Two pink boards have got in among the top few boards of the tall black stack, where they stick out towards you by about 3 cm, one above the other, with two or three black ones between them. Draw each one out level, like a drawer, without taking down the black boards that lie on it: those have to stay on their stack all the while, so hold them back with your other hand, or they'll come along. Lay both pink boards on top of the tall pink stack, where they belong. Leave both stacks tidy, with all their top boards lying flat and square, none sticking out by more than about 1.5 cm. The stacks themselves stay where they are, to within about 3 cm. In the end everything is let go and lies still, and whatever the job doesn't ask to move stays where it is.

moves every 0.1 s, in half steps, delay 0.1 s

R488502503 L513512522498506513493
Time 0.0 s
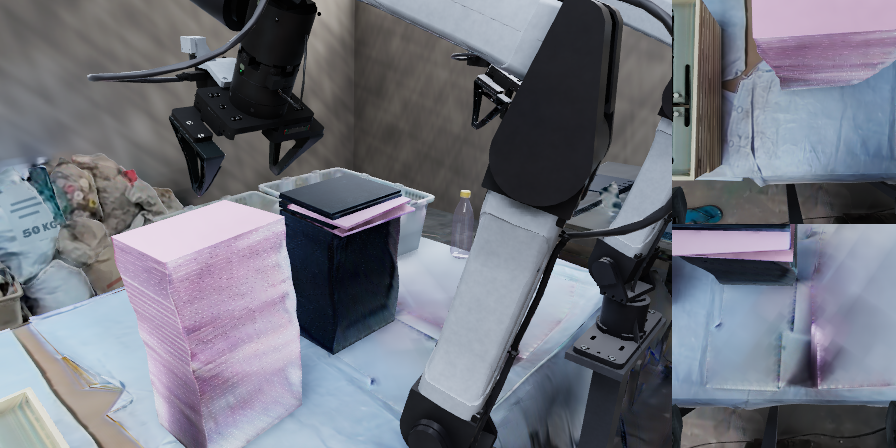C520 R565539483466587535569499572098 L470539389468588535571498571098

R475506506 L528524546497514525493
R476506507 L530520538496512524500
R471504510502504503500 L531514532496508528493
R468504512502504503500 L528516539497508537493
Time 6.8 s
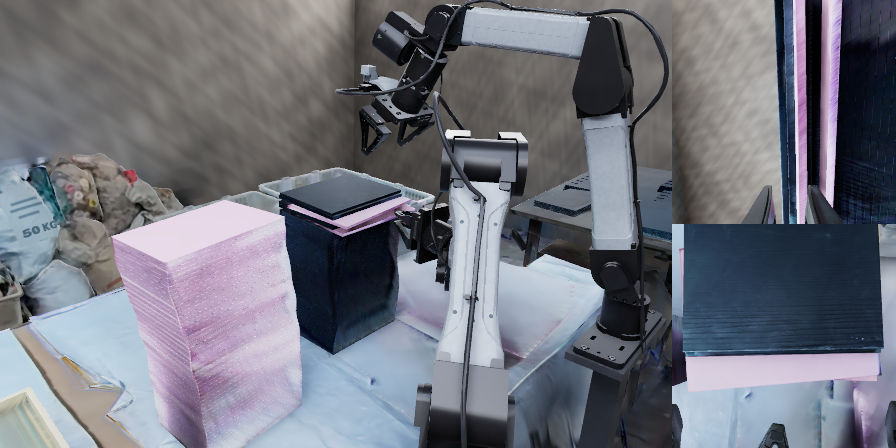C520 R519555495467587537572498569098 L527585487444494583497600505017

R490554511482500485500 L479508512
R490550511481500488500 L474510511
R492548510480500486500 L470508511
R493546511482500490500 L470508511
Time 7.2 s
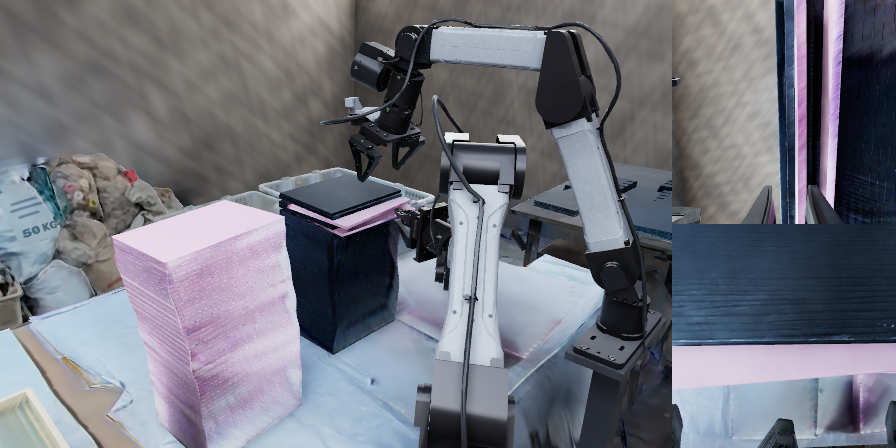C520 R517567496480594527572496570098 L527585489445493583497600506017

R496552512483500492500 L471508510
R500542512487500494500 L473508509
R500534512488502496500 L473508509
R502530511488500496500 L472510508
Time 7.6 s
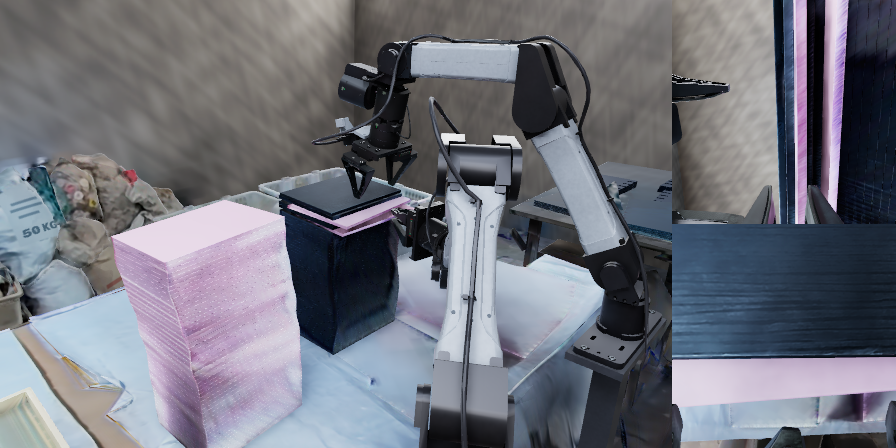C520 R515574497486597520571495570098 L526585491445493583497600506017

R502528508492500498500 L474510507
R502524508493500500500 L474508507
R504522507493500500500 L475508506
R504526507493500500500 L475506506
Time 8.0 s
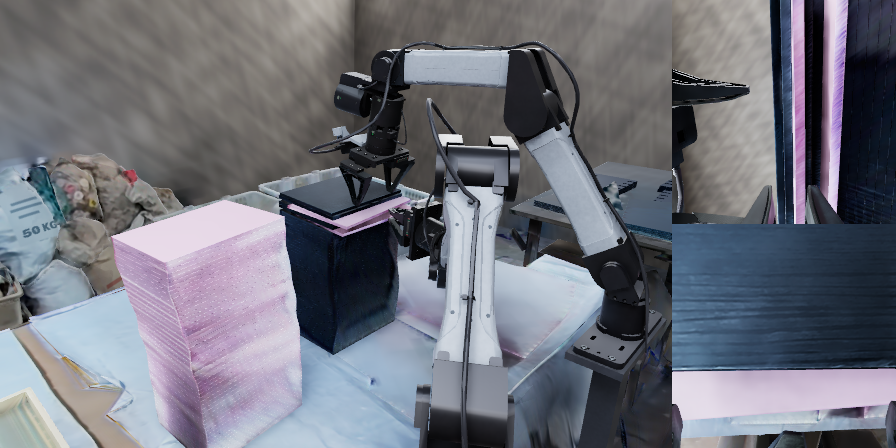C520 R515578497490598517571495570098 L524585492445493583497600506017

R505530509493500500500 L475508506
R507530508493502500500 L475508506
R509530504492502498500 L476508503
R511528503492500498500 L476508503
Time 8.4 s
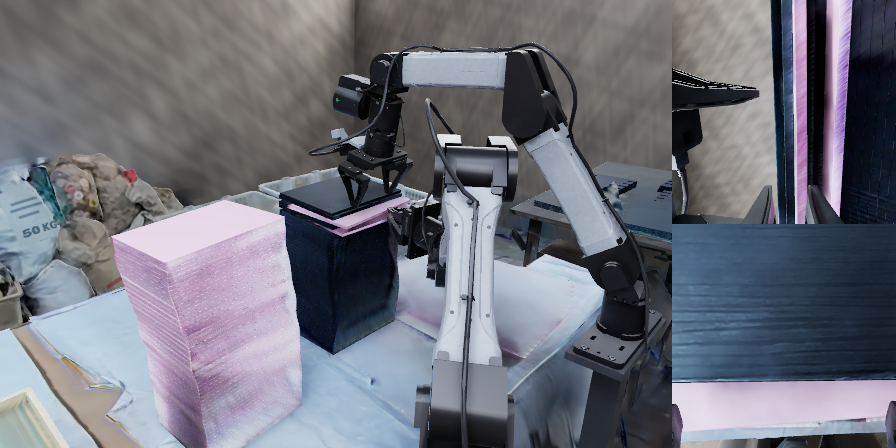C520 R514579498489598517571496570098 L524585493445493583497600506017

R511526503492500498500 L478508502
R511524503492500498500 L478508502
R511522503493500497500 L479510501
R511522503493500497500 L478510499
